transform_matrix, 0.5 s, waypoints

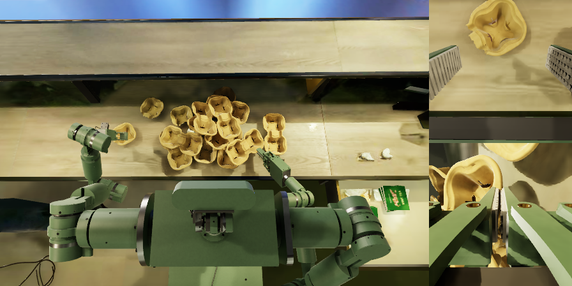R 362 -211 67, 73 37 -57, -58 -11 -81, 2. L 400 434 161, 32 0 -95, -1 -100 0, 85. Camera -40 -5 1270, 35 0 -94, 0 -100 -1
right matrix: 0.368 -0.578 0.729 0.362 -0.920 -0.112 0.375 -0.211 -0.135 -0.809 -0.573 0.067; gripper: 0.002
left matrix: 0.948 -0.005 0.317 0.400 -0.005 -1.000 -0.001 0.434 0.317 0.000 -0.948 0.161; gripper: 0.085

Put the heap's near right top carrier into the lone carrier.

right matrix: 0.569 -0.505 0.649 0.417 -0.822 -0.353 0.447 -0.264 0.004 -0.788 -0.616 0.129; gripper: 0.001
